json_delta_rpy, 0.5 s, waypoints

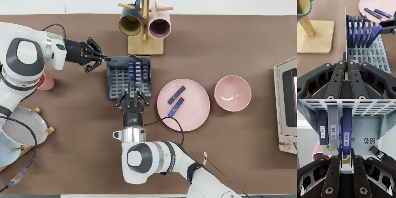R 581 61 115, 98 4 -17, -4 100 0, 17. L 681 155 129, 1 -77 -64, -100 -1 0, 3. Camera 439 -1 854, 12 0 -99, -1 -100 0

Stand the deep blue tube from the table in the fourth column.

{"right": {"position": {"x": 13.2, "y": 0.4, "z": 1.5}, "rotation": {"roll": -0.1, "pitch": 6.8, "yaw": -0.6}, "grip": 0.36}, "left": {"position": {"x": 0.2, "y": 4.8, "z": -2.7}, "rotation": {"roll": 0.5, "pitch": 0.6, "yaw": -0.2}, "grip": 0.00}}
